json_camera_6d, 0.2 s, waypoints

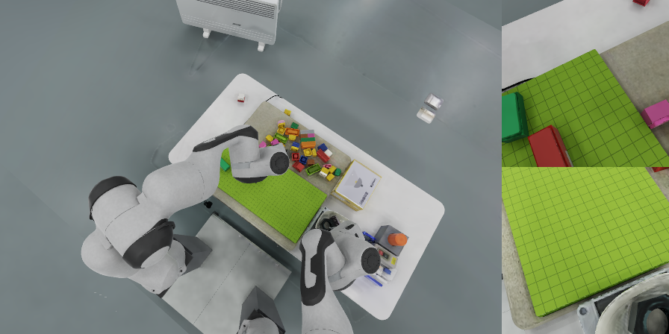R 262 254 1021, -22 1 98, 85 -49 19, 62. L 14 -37 1110, -26 -9 96, 89 -40 21, 60. Camera 1267, 0 -27 -96
{"right": {"position": [0.262, 0.254, 1.021], "rotation": [-0.478, -0.873, -0.101, 0.851, -0.488, 0.195], "gripper": 0.062}, "left": {"position": [0.014, -0.037, 1.110], "rotation": [-0.368, -0.911, -0.186, 0.892, -0.402, 0.205], "gripper": 0.060}}

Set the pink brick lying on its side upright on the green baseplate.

{"right": {"position": [0.273, 0.232, 1.060], "rotation": [-0.649, -0.738, -0.186, 0.705, -0.675, 0.219], "gripper": 0.062}, "left": {"position": [0.054, -0.059, 1.149], "rotation": [-0.525, -0.798, -0.296, 0.772, -0.593, 0.231], "gripper": 0.062}}
